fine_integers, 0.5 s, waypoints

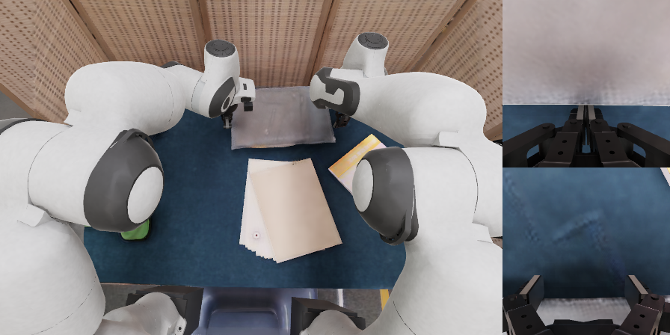R 681 -254 52, 1 -1 -100, -98 -17 -1, 74. L 618 112 51, -3 4 -100, -98 -18 2, 2. Camera 154 -17 858, 36 4 -93, 9 -100 -1
68115,-25428,5186,-24053,20207,-222,7418,61826,11236,5053,-24040,20060,737,161

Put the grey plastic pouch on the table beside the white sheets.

68478,-18561,5504,-27101,15974,126,7438,52468,12420,6363,-26876,16258,54,0
